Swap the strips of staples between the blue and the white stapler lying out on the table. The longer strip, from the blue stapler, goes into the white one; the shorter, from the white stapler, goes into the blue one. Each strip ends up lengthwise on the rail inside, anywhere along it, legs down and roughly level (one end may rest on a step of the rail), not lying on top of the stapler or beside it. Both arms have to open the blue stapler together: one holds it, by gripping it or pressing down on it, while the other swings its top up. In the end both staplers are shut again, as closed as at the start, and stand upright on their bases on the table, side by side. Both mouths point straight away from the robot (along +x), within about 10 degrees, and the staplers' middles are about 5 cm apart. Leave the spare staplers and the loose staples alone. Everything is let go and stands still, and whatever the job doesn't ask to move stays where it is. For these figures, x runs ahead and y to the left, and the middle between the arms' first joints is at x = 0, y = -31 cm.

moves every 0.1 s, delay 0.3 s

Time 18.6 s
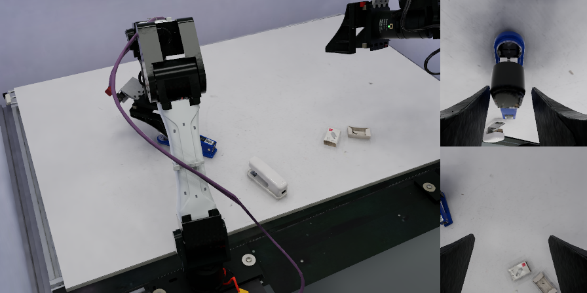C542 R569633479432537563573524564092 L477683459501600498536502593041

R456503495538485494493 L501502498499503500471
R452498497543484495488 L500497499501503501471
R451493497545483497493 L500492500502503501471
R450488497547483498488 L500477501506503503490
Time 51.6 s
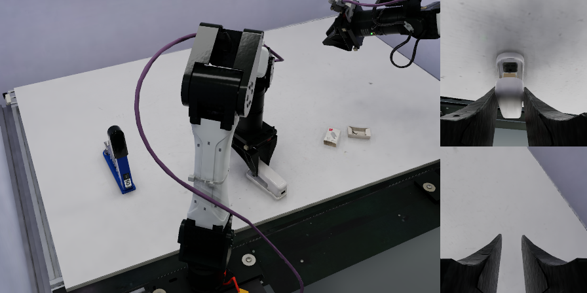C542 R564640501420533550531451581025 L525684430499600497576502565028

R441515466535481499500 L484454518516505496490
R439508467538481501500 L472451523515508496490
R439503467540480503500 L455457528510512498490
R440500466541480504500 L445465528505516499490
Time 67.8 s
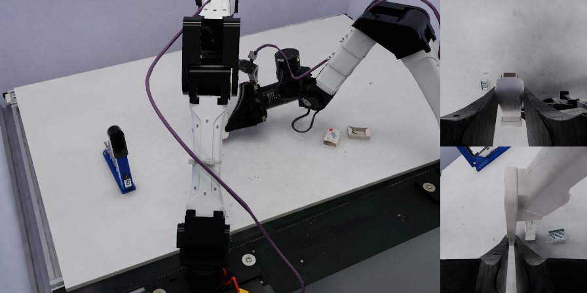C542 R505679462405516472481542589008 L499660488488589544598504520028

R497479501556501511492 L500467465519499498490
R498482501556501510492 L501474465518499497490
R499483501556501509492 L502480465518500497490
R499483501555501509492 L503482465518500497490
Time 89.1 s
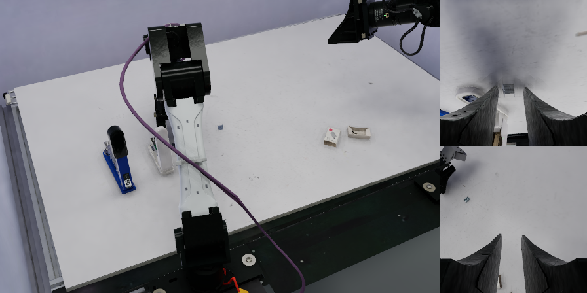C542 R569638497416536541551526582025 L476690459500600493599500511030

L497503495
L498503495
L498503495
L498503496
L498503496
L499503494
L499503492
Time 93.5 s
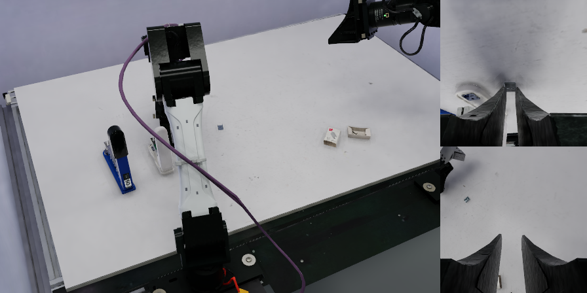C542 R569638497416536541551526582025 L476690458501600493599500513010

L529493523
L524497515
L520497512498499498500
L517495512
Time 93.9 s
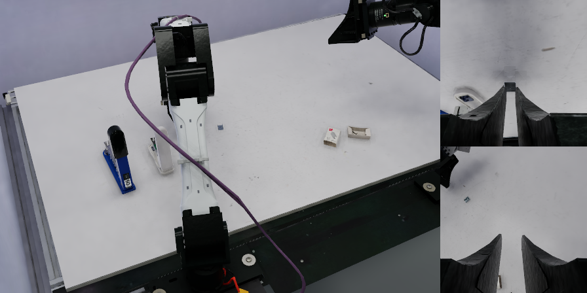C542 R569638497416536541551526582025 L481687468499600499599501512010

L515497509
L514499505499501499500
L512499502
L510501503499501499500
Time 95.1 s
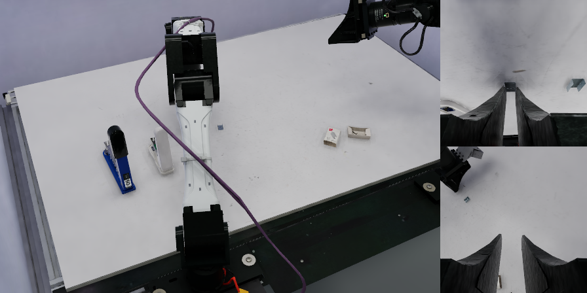C542 R569638497416536541551526582025 L487690471500600493599501513010

L507500503
L507500503
L506500502
L505500502
L505500502
L505500502
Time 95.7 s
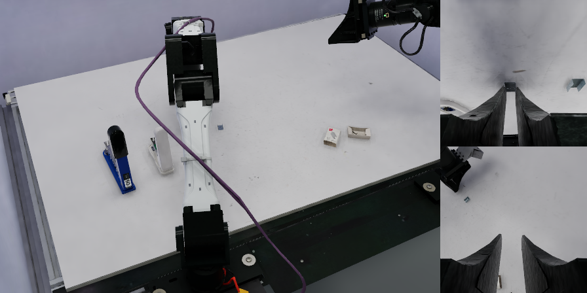C542 R569638497416536541551526582025 L487690471500600492599501513010

L505500502
L505500502
L505500502
L504500502
L504500501
L503500501
L502500501
L502500501
L502500501
L502500501
L502500501
L502500501
L502500501
L502500501500500499520
L502500501500500499520
L502500501500500499516
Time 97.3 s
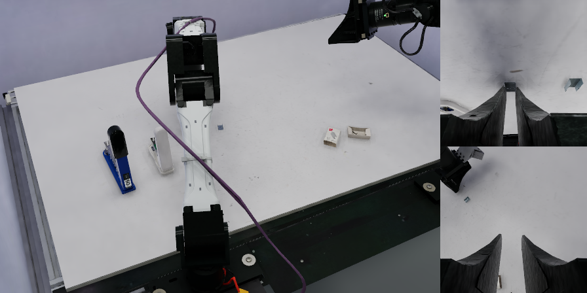C542 R569638497416536541551526582025 L487690471500600492599501513010

hold
hold
hold
hold
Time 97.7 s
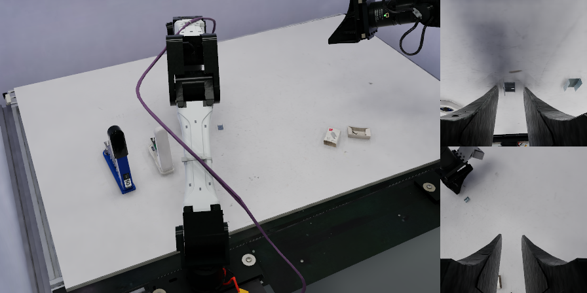C542 R569638497416536541551526582025 L487690471500600492599501513029

L501497501501500500500
L501495501
L500489503504500501500
L499482504506500501500
L498474504512500502500
L498465505519500503500
L498457504528500504500
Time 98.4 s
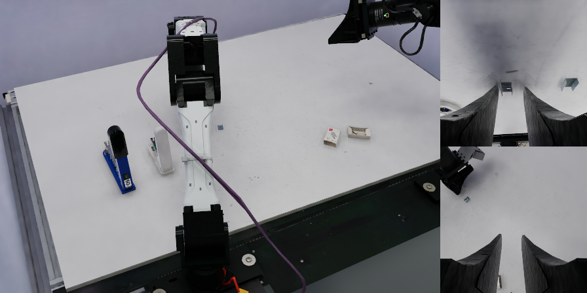C542 R569638497416536541551526582025 L489690471501600492599501512029

L496449509536500505500
L495447514544500506505
L493449519548499507505
L493456522550499507500
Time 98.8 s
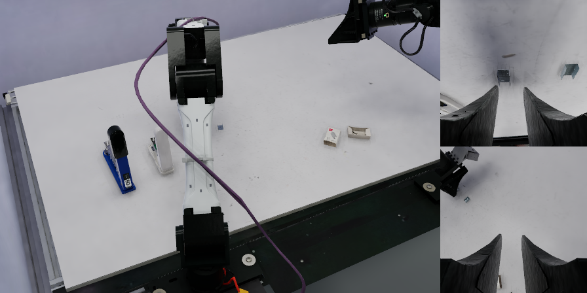C542 R569638497416536541551526582025 L490686467500600503599500512029

L492461525551499508500
L492467528551498508500
L492468530552498508500
L492467532553498508500
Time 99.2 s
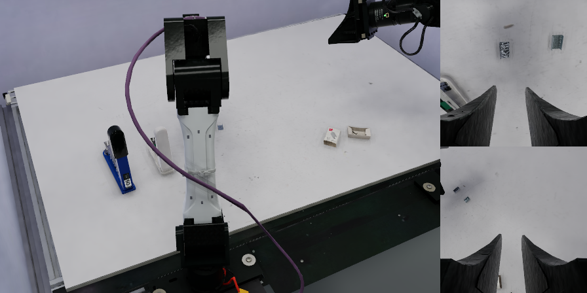C542 R569638497416536541551526582025 L490678465497594534599499512034

L491465533554497508500
L490461533556497508500
L490456533557497508500
L490452531557497508505
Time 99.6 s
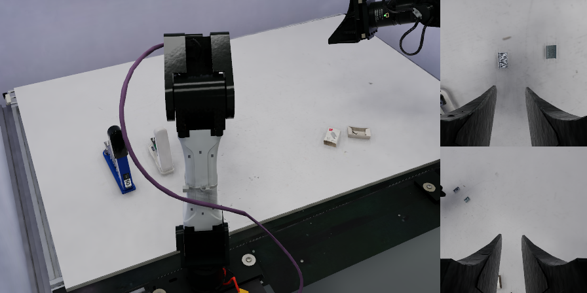C542 R569638497416536541551526582025 L490679465494576565599498511034

L491450528556496508505
L491459522549496507505
L492466515542496506500
L492469510533496505500
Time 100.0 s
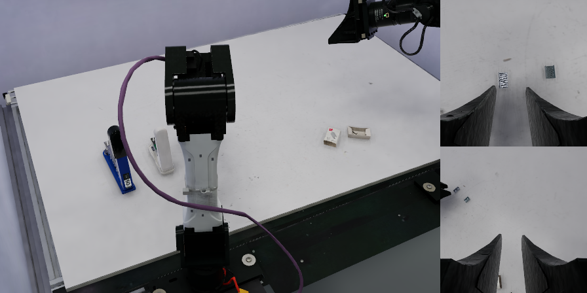C542 R569638497416536541551526582025 L490679470492544589599498510038

L491468508526496504500
L492469506519497504500
L492478503513497503500
L492484500509497503500
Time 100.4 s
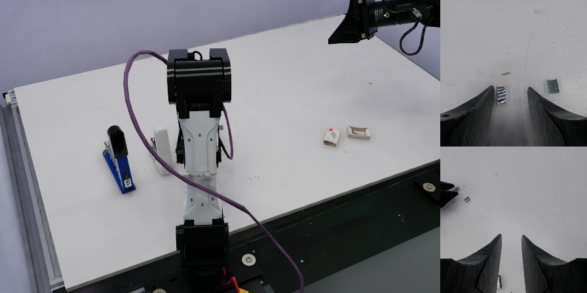C542 R569638497416536541551526582025 L490683472491527596599498510039

L492486498507497503500
L492483499507496503500
L492481499508496503500
L492482499507497503500
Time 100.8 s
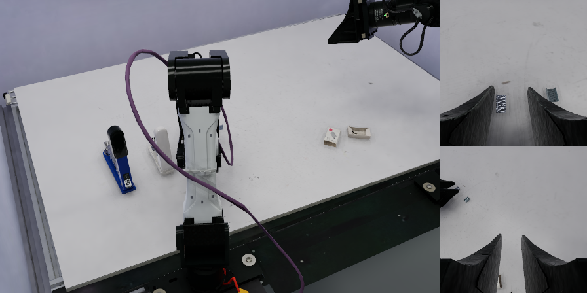C542 R569638497416536541551526582025 L490682473491521597599498510039

L492482499507497503500
L493482499507497503500
L492482499507497503500
L492482499507497503500
L492482499507497503500
L492482499507497503500
L492482499507496503500
L493483499507497503500
L494485499506497502500
L495486500505498502500
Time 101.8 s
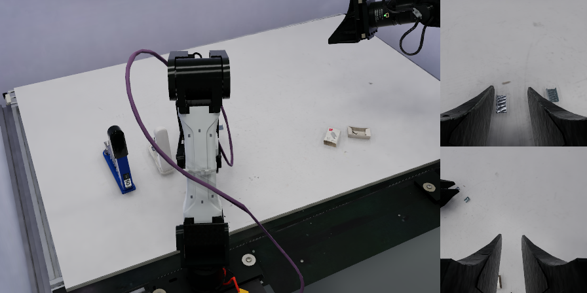C542 R569638497416536541551526582025 L490681473490520597599498510039

L495487499505498502500
L495488499504498502500
L495488499504498502500
L495489500504498502500
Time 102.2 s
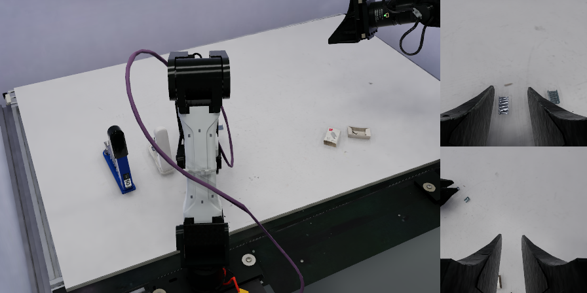C542 R569638497416536541551526582025 L489680473489518598599499511039

L495489499504498502500
L496488500504498502500
L496489499504498501500
L496489499504498501500
L496489499504498501500
L496489499504498501500
L494492500503498501495
L493495501502498501495
L494497502
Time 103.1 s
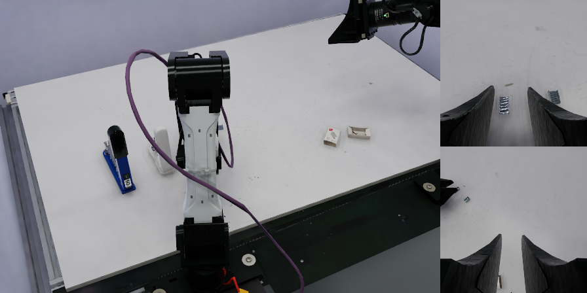C542 R569638497416536541551526582025 L489680473489518598599499512039

L493500501
L493503501500498501500
L492507501
L493509500498498501500
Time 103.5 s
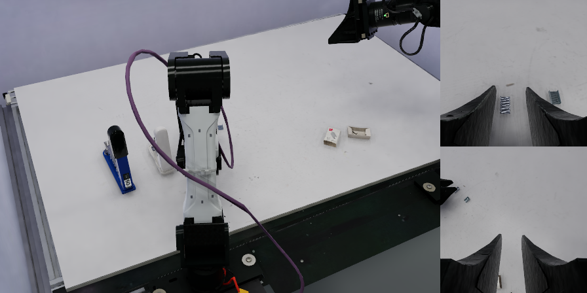C542 R569638497416536541551526582025 L489680473488517598599499512035

L493507500
L494503501
L494502501
L494502501
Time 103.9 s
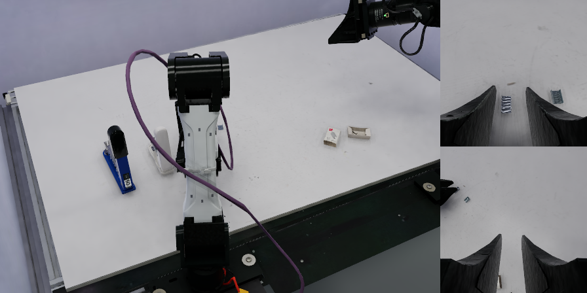C542 R569638497416536541551526582025 L488681473488517598599499513035

L494502501
L494502501
L494502501
L495502501
L497502501
L499501502
L500499502
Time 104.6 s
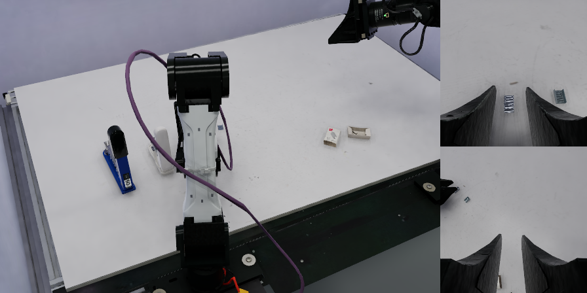C542 R569638497416536541551526582025 L487681473487517598599500514035

L500498502
L500498502
L500498502
L500498502
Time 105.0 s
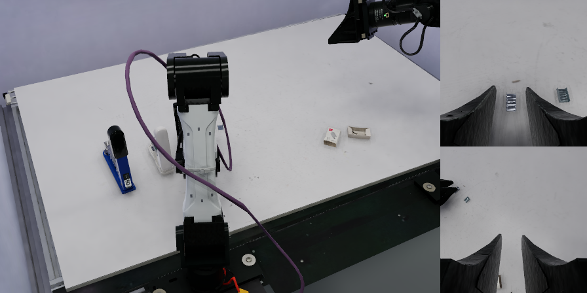C542 R569638497416536541551526582025 L487682473486518597599500514035

L500498502
L500498502
L500498502
L500498502
L500498502
L500498502
L500499502
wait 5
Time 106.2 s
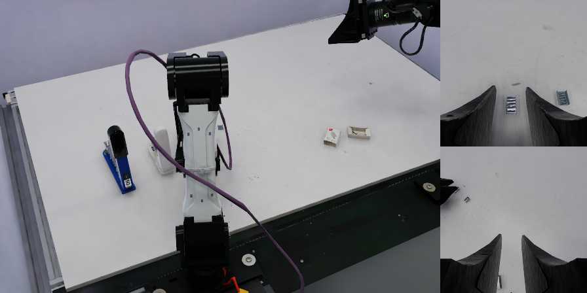C542 R569638497416536541551526582026 L487681473486517597599500514035

L501502499
L500504499499500500500
L500505498498500500500
L500507498
L500509497497500499500
L500511497497500499500
L500510497497500499500
L501508497
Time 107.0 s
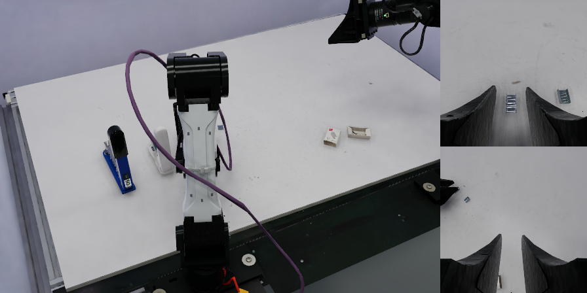C542 R569638497416536541551526582026 L487683473486519597599500514035

L501509497497500499500
L501509497497500499500
L501509497
L501507497
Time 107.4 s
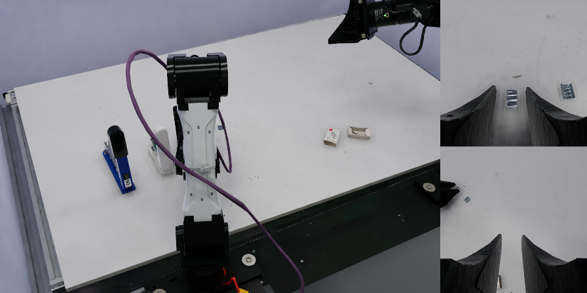C542 R569638497416536541551526582026 L487685472486521597599500514035

L501504498
L501504498
L501504498
L501504498
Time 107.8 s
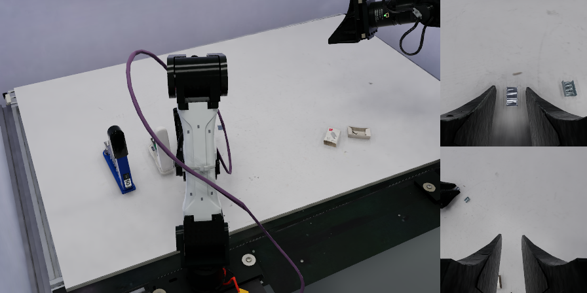C542 R569638497416536541551526582026 L487687472486522596599501514035

L501504498
L501504498
L501504498
L501504498
L501504498
L501504498
L501504498
L501503498
L501503498
L501504498
L501503498
L501503498
L501503498
L501503498
L501504498
L501503498
L501503498
L501503498
L501503498
L501503498
L501504498498500500495
L501503498499500500495
L501503498499501500495
L502503498499501500495
L502503498499501500495
L501503498499501500495
L501503498499501500495
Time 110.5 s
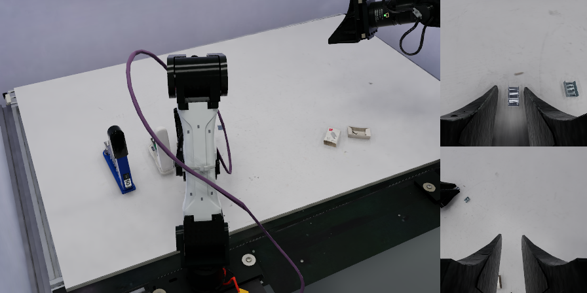C542 R569638497416536541551526582026 L486687472485522596599501515030

L501503498499501500495
L501503498499501500495
L502503498499501500495
L501503498499501500495
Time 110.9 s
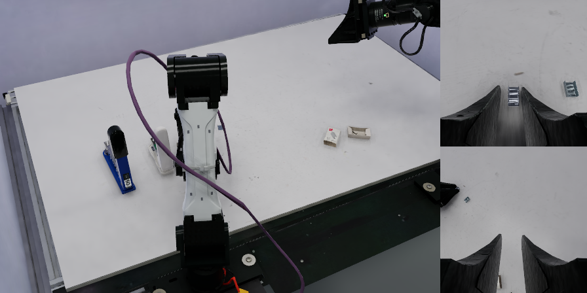C542 R569638497416536541551526582026 L486687472485522596599501515023

L501503498499501500495
L501503498499501500495
L501503498499501500495
L501503498498501500495
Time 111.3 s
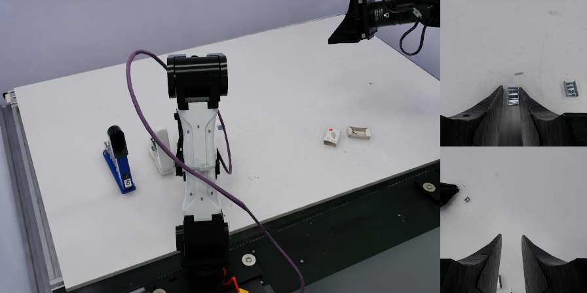C542 R569638497416536541551526582026 L486687472485522596599501515016

L501503498498501500495
L501503498498500500495
L501503498498500500495
L501503498498500500495
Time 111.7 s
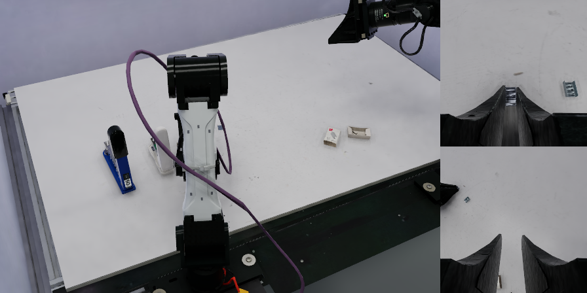C542 R569638497416536541551526582026 L486687472485522596599501515011

L500503498498500500495
L500501499499500500508
L500498499
L501493499
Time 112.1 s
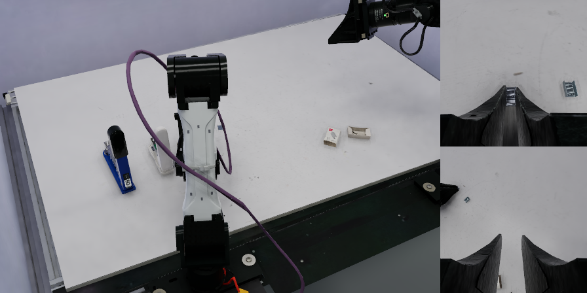C542 R569638497416536541551526582026 L486687472485522596599501515010

L501487500497501500500
L503482498489501499500
L505478497482502498500
L507475496473502497500
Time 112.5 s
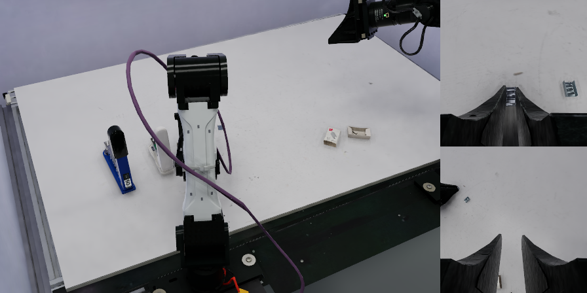C542 R569638497416536541551526582026 L486687472485523596599501515010

L509474497467503496500
L511483491459503495500
L513494481453504494500
L515505472448504493500
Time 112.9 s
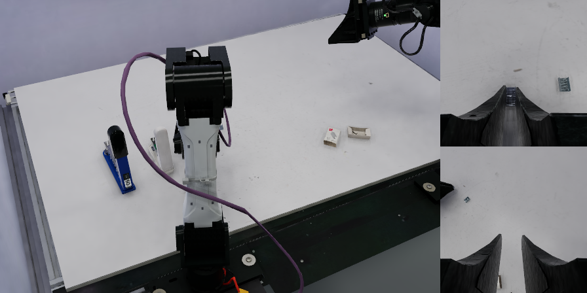C542 R569638497416536541551526582026 L487679472486542590599502514010

L516508467447504493500
L517514467447504494500
L518518465447505495500
L518517466448505495500
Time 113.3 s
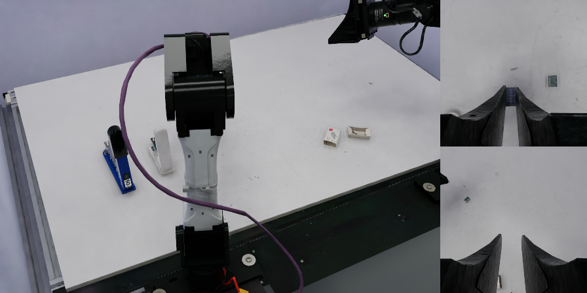C542 R569638497416536541551526582026 L488674473490570571599502512010

L516513468450505496500
L515508471455505496500
L514505470458505497500
L512502470466504497500
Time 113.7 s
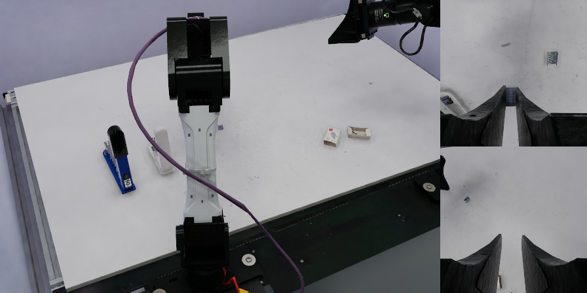C542 R569638497416536541551526582026 L491681470496597524600502508010

L509499473473504498500
L507498476481503498500
L506497482487503498500
L506498489492503498500
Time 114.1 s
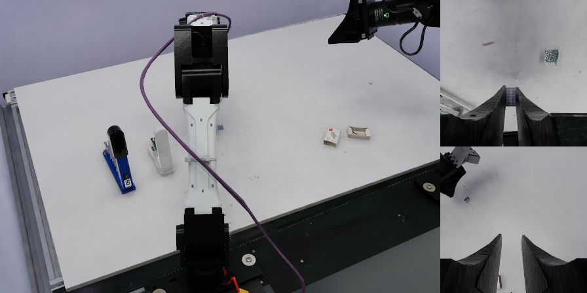C542 R569638497416536541551526582026 L494687466499600490600502505010

L505500493495503498500
L505502496496503499500
L505504497497503499500
L505502498497503499500
